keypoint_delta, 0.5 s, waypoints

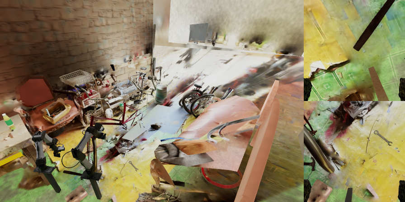R -573 1228 1183, 6 88 46, 99 2 -16, 94. L -1233 1644 1286, 16 98 7, 40 0 -92, 94. Camera 2013, 0 53 85, 100 0 0

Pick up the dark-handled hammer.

L505586492470502485511501498
